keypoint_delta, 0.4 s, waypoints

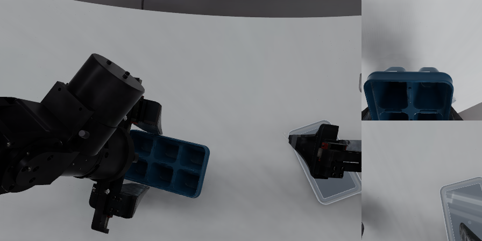R 176 590 230, -55 66 51, 82 56 16, 87. L -39 592 211, 39 89 24, 23 -35 91, 64. Camera 684, 0 91 41, 100 0 0

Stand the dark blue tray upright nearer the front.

R507529448548573499585476535 L517533478392557436422498446
